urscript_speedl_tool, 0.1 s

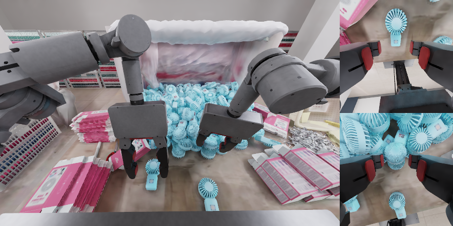R 212 479 389, 5 94 32, 95 6 -30, 96. L -83 462 241, 7 96 -25, 100 -8 -5, 106. Base. Head 0 35. Camera 556, 0 58 82, 100 0 0

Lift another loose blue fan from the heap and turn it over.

speedl(in_tool([-0.001, 0.000, 0.045, 0.00, 0.00, 0.00]), a=5) # right
rq_move(14) # right
speedl(in_tool([0.000, 0.000, 0.000, 0.00, 0.00, 0.00]), a=5) # left
rq_move(1) # left
set_base([0.000, 0.000, 0.00])
set_head([0.00, 0.00])
